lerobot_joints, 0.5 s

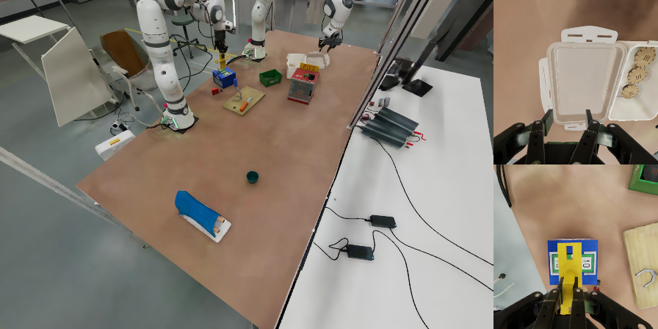R joints 50 6 43 -123 -3 128 24, -32 22 211, 0 -1 -100, 95 -31 0, 17. L joints 19 28 -36 -98 32 100 38, 585 495 193, -22 30 -93, -89 -45 6, 54. Camera 882 -1151 891, -31 49 -81, 86 51 -2
{"right_j1.pos": 50.2, "right_j2.pos": 6.0, "right_j3.pos": 43.0, "right_j4.pos": -123.5, "right_j5.pos": -3.1, "right_j6.pos": 127.7, "right_j7.pos": 23.9, "right_grip.pos": 19, "left_j1.pos": 19.5, "left_j2.pos": 27.7, "left_j3.pos": -36.4, "left_j4.pos": -98.0, "left_j5.pos": 31.5, "left_j6.pos": 99.9, "left_j7.pos": 37.9, "left_grip.pos": 62}

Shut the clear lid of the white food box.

{"right_j1.pos": 50.2, "right_j2.pos": 6.0, "right_j3.pos": 43.0, "right_j4.pos": -123.5, "right_j5.pos": -3.1, "right_j6.pos": 127.7, "right_j7.pos": 23.9, "right_grip.pos": 0, "left_j1.pos": 18.4, "left_j2.pos": 31.2, "left_j3.pos": -34.9, "left_j4.pos": -92.0, "left_j5.pos": 33.9, "left_j6.pos": 97.0, "left_j7.pos": 41.3, "left_grip.pos": 58}
